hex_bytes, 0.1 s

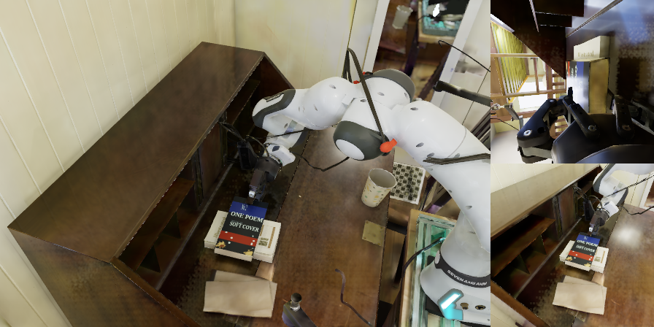R 18 861 755, -37 26 -89, 9 97 24, 56. Camera 901, 0 67 74, 100 0 0

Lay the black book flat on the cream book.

80281F78F7D38017F95EE
